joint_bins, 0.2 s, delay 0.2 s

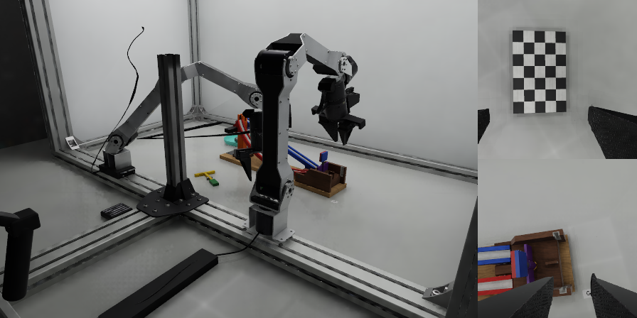R joints 1 87 69 -49 3 14, 352 -299 181, 38 -4 -92, -22 -97 -5, 30. L joints -56 133 107 -59 12 64, 232 -113 58, -13 -20 -97, -86 51 1, 78. Camera -594 -693 500, 72 59 -36, 63 -78 0

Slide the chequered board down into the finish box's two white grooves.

128 128 128 128 128 128 88 126 132 127 132 126 127 224
